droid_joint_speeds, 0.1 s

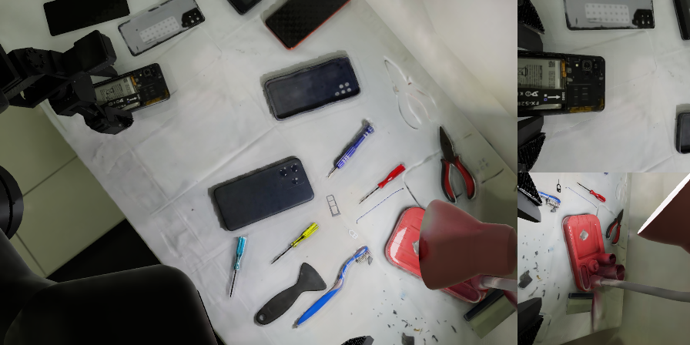R joints 57 -9 -3 -145 -6 26 4, 279 -219 127, 83 14 -54, 16 -99 -1, 82. L joints 60 36 31 -131 29 45 -18, 193 405 38, 44 -14 -89, -30 -95 1, 73. Camera 203 24 1022, 9 12 -99, 79 -62 0

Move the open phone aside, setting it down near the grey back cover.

[0.00, 0.00, 0.00, 0.00, 0.00, 0.00, 0.00, 0.00, -1.25, 0.23, -0.60, 0.16, 0.36, 0.80, 0.50, 0.30]
